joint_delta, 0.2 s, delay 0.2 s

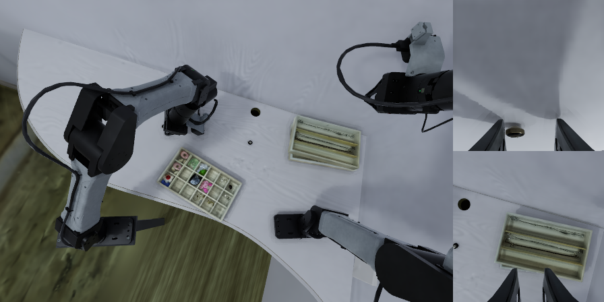R joints -14 76 98 -84 -5 -11, 269 -359 313, 47 -2 -88, -3 -100 1, 20. L joints -39 136 104 -79 -21 47, 323 126 16, -4 48 -87, -100 -1 4, 37. Camera 43 -16 668, 29 -8 -95, -2 -100 7

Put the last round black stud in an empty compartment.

R500500500500500500499 L571355353656653591506
